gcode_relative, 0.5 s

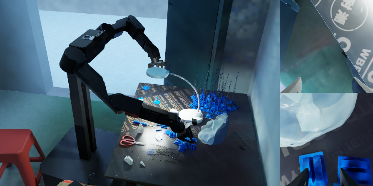R 724 -186 27, 67 13 -73, 20 -98 0, 37. L 338 385 73, 25 -11 -96, -42 -91 0, 60. Camera 880 -1461 1204, -29 77 -56, 94 35 0

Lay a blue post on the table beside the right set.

T1 G91 G1 X-0.6 Y0.0 Z-3.4 A0.0 B0.0 C0.0 S38.2
T2 G91 G1 X0.0 Y0.0 Z0.0 A0.0 B0.0 C0.0 S60.2
